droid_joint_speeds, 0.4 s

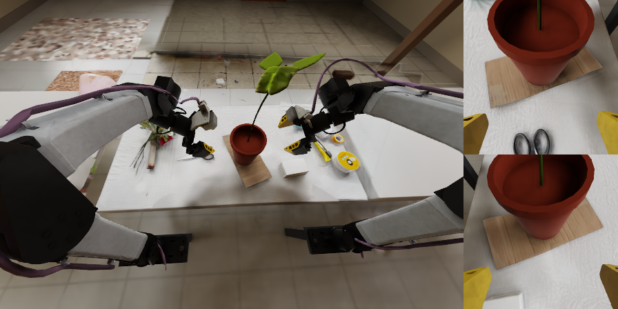R joints 8 103 79 -58 -49 -78, 332 -140 569, -1 76 -65, 100 -1 -2, 94. L joints -11 103 79 -55 48 73, 332 119 569, -2 -76 -65, -100 0 3, 94. Camera 65 72 971, 45 -5 -89, -4 -100 3

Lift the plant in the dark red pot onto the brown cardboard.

done
